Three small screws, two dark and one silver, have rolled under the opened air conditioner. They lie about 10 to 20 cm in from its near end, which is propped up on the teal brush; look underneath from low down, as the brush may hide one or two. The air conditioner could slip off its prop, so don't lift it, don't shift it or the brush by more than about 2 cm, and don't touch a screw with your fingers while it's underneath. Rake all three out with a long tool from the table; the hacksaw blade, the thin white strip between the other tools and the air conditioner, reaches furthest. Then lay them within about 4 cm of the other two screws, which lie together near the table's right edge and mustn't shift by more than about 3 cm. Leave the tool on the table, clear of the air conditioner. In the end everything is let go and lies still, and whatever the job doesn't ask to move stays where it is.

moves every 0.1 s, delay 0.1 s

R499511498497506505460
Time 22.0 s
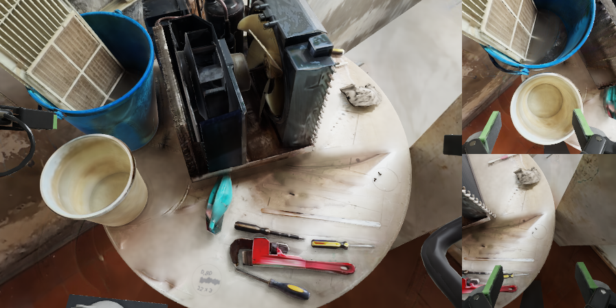C566 R589616301506588546600498493091e561570154 L409616318503589545600501490090e414569169

R497523497493512509460
R496533495490516513460
R496538495488519515460
R498539495487520515463
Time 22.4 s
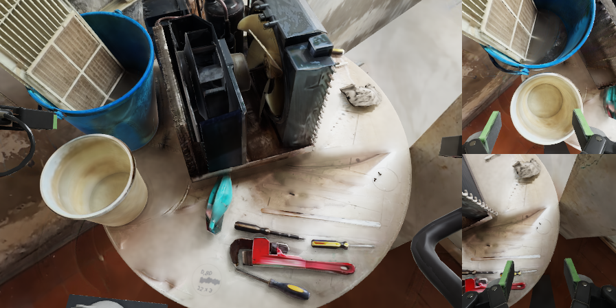C566 R587622301502591541598505483062e561568156 L409616318503589545600501490090e414569169

R499538494486521515473
R499538494486522516484
R498537494486522516494
R498538495486522516500
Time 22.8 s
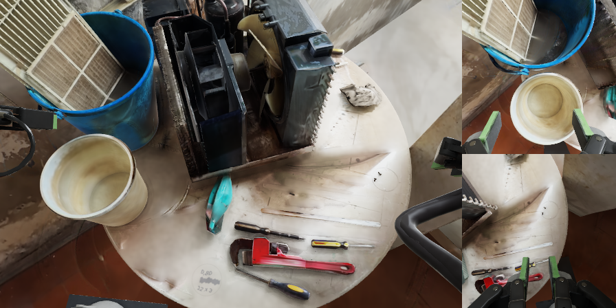C566 R586633299495595530591517463030e560562163 L409616318503589545600501490090e414569169

R498538494487521516500
R498538494487521516500
R498537495487521516500
R498537495487522516500
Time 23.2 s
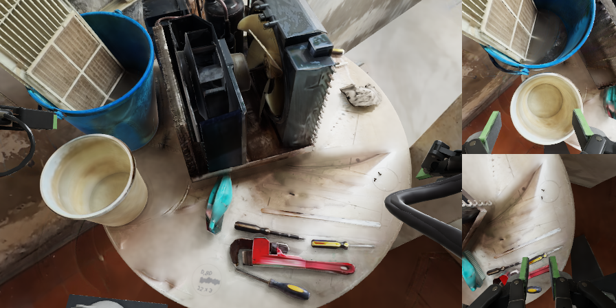C566 R584645297485597520579524444030e561555172 L409616318503589545600501490090e414569169

R499537496487522516500
R499537497487522516500
R500538498488522516500
R500538499488522515500
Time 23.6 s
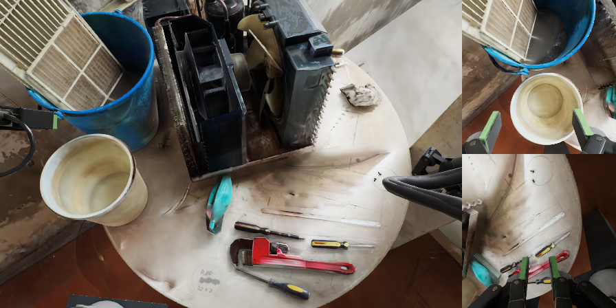C566 R582656295472595511562526426030e563550182 L409616318503589545600501490090e414569169

R501538500488522515500
R501538500488522515500
R501538501488522515500
R501538501488522515500
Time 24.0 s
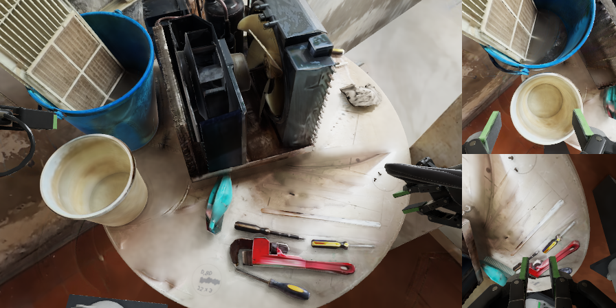C566 R580667293459591506542525412030e567545195 L409616318503589545600501490090e414569169

R501538502488522514500
R502538503487522514500
R501539504487522514500
R503528506490516510500
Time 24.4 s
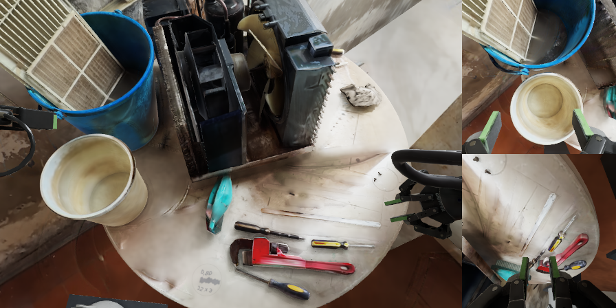C566 R578677291446584506519518403030e572543208 L409616318503589545600501490090e414569169

R503527506491514509500
R502524506493513508500
R501522506493512509500
R502516505496509507500
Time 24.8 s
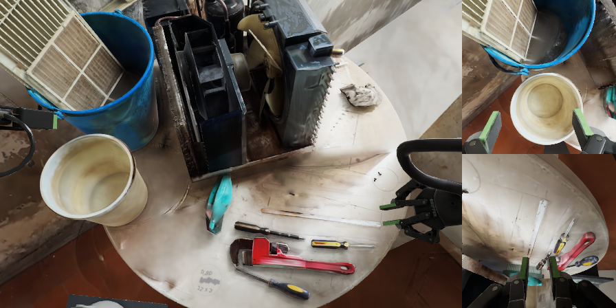C566 R578685291439579506502510400030e575543221 L409616318503589545600501490090e414569169

R502514505496507506500
R501511505497507506500
R499509505497506506500
R499508504498506507500
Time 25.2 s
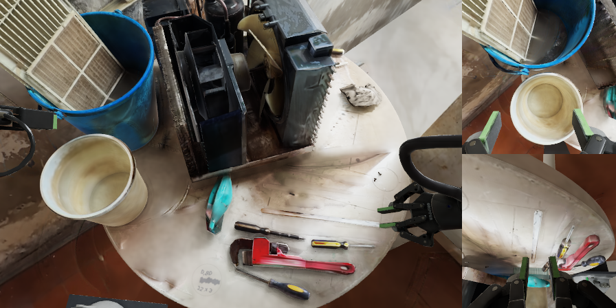C566 R578691290436577507494504400030e578544229 L409616318503589545600501490090e414569169

R499507504498505507500
R499507504498506506500
R500507505498505506500
R500504505499504505500
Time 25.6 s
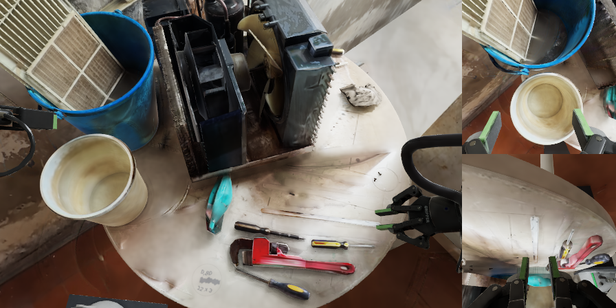C566 R578694290434574508489501401030e579545234 L409616318503589545600501490090e414569169

R501501505500503504500
R501499505501502503500
R501497505501501503500
R501496505502501503500
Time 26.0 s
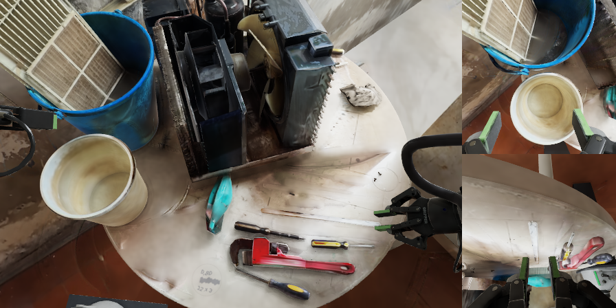C566 R578695290433573508487499401030e580546237 L409616318503589545600501490090e414569169

R501496505502501503500
R501497504
R501498503
hold
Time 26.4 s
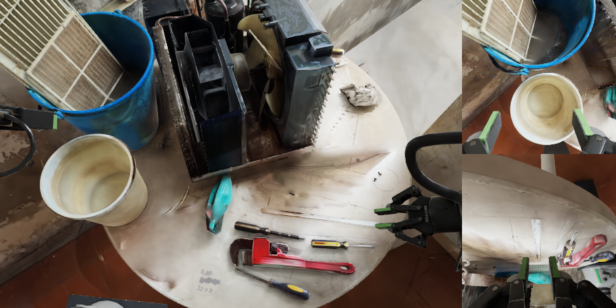C566 R578694291431572510486500401030e580546237 L409616318503589545600501490090e414569169

hold
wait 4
R502509499499500494500
R503518500498500488500
R505525500497500483500
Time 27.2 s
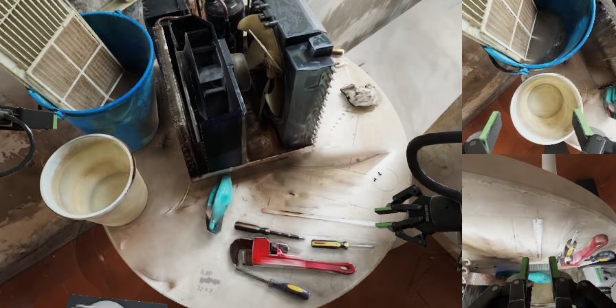C566 R578695292432572510486500401030e580547238 L409616318503589545600501490090e414569169

R502527498497500482500
R500525497496500483500
R499517497497500487500
R500513497497501491500
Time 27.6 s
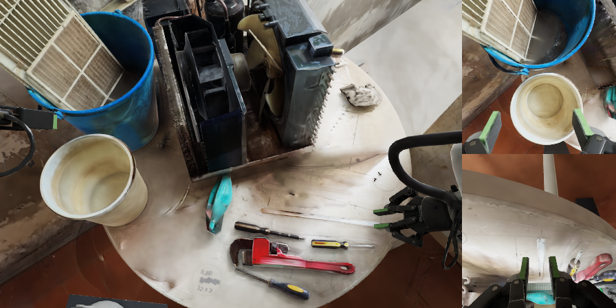C566 R580701292442581509486501401030e578547240 L409616318503589545600501490090e414569169

R500512498498501494500
R501509498499501495500
R501510498499501496500
R501510499499500496500
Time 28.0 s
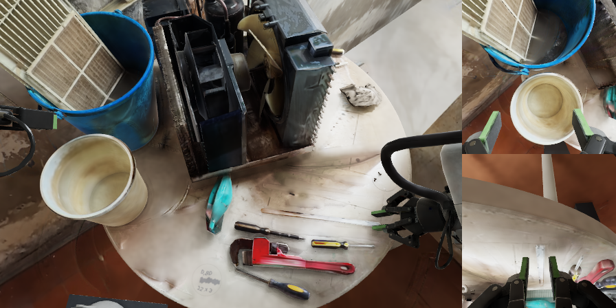C566 R579703292444583508485500401030e578547241 L409616318503589545600501490090e414569169

R501510499499500496500
R501510500500499495500
R501509501500499495500
R502508501500499495500
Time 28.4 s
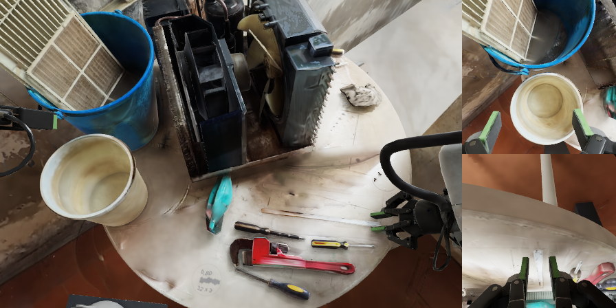C566 R579705291444583508485499401030e578548243 L409616318503589545600501490090e414569169

R502507501500499496500
R502507502500499496500
R502506502500499496500
R502506501500499496500
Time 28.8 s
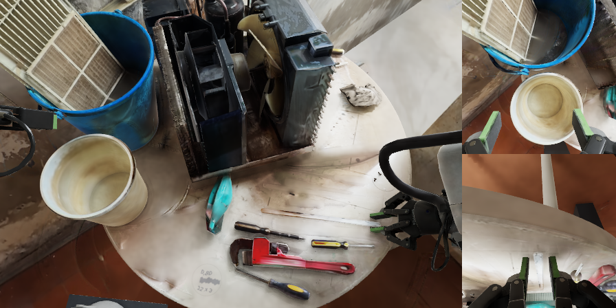C566 R579706291444583508484500401030e578548244 L409616318503589545600501490090e414569169

R502506501500499496500
R501506501500499496500
R502506501499499496500
R502505501499499496500
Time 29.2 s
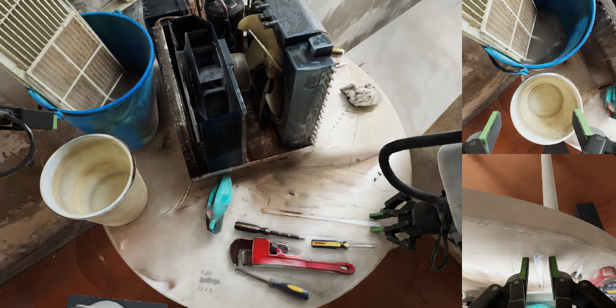C566 R579706291444583508484500401030e578549245 L409616318503589545600501490090e414569169

R502504502500499496500
R501504501500499496500
R501504501500499496500
R501504501499499496500
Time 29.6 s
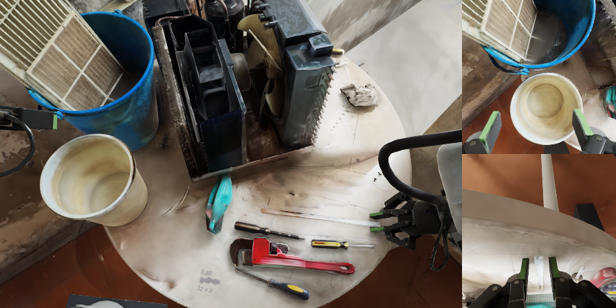C566 R579707291445583508485500401030e578549245 L409616318503589545600501490090e414569169

R501504500499499496500
R501504499499499497500
R501504499499500497500
R501504499499500497500
R501502499499500497500
R501501499499500497500
R501501499499500497491
R501501499499500497491
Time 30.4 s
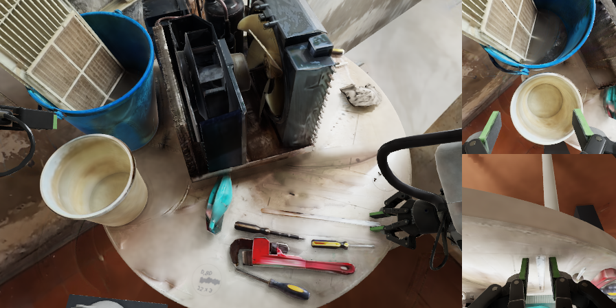C566 R579707292445583508485500401029e578549245 L409616318503589545600501490090e414569169

R500501498499500497493
R500498497
R500498497
R500498497
R500498497
R500498497
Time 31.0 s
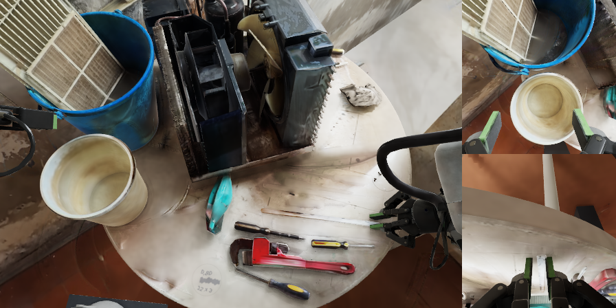C566 R580707292446584508485501401021e578549245 L409616318503589545600501490090e414569169

R500498496
R500498496
R500498496499499500479
R499498497500499500479
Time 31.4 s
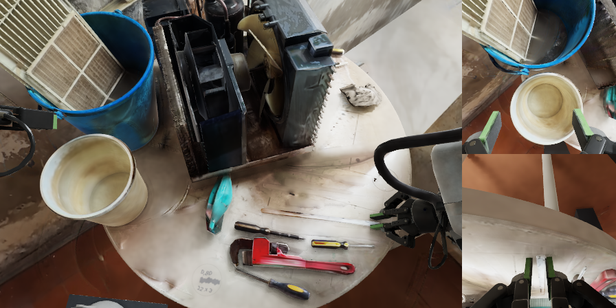C566 R580707292448585508485500401020e577548244 L409616318503589545600501490090e414569169

R499498499500500501482
R500498500500500501489
R500499501500500501489
R500499501500500501489
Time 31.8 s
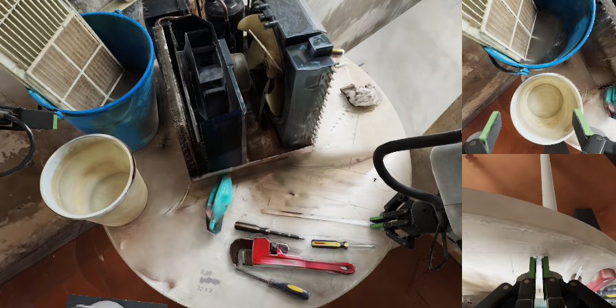C566 R580707291448585507486500401011e577548244 L409616318503589545600501490090e414569169

hold
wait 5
R496493507
R493487513
R486486525501506501490
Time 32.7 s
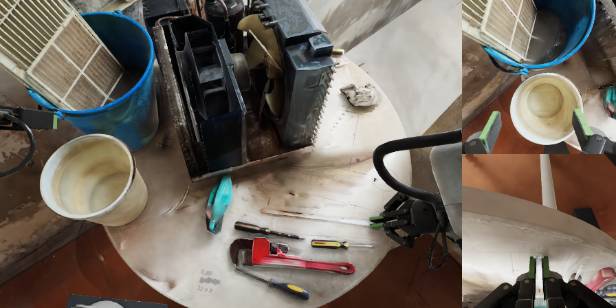C566 R579706291447585507486499401011e577548243 L409616318503589545600501490090e414569169

R478488536501511501490
R474492539501514501490
R467497538500514500490
R464501534500514498490
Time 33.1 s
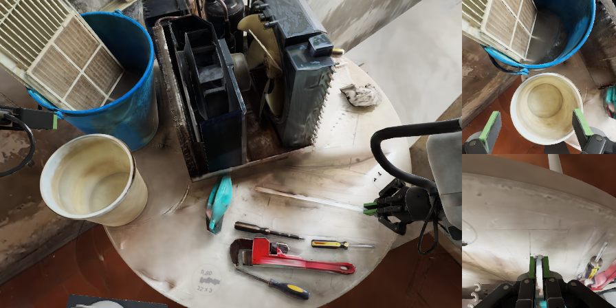C566 R574702300446583512477499403011e575547241 L409616318503589545600501490090e414569169

R464504531500513497490
R460506524500510497490
R458507519499508497490
R458509516499507496490
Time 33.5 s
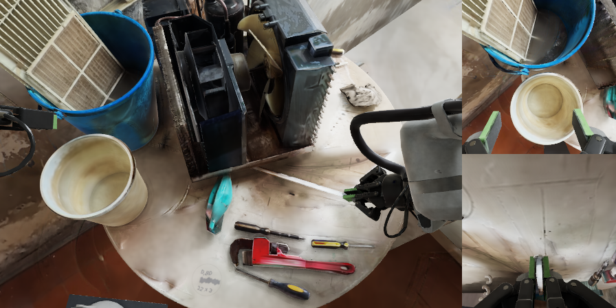C566 R562701308447583518466499406011e571547242 L409616318503589545600501490090e414569169

R457510514499506496490
R456511513499506496490
R457512512499505496490
R457513512498505495490
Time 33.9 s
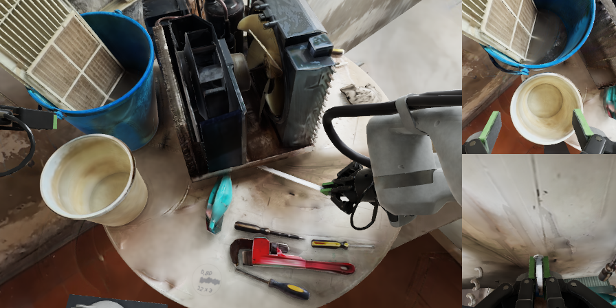C566 R549700312449583521461500408011e567547243 L409616318503589545600501490090e414569169

R456514512497505494490
R467513509498505495490
R468514508497505494490
R469514508497505493490
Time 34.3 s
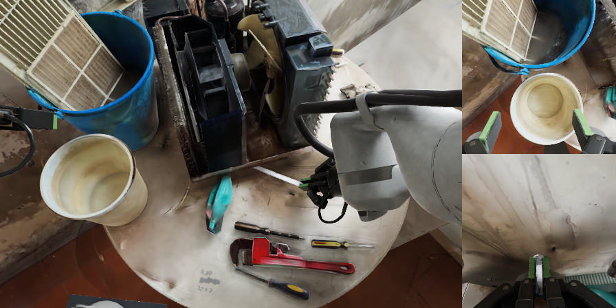C566 R536701316451585522459499409011e562548245 L409616318503589545600501490090e414569169

R465514509496507492490
R459514508496508492490
R460514505496511492490
R464514502495514492490
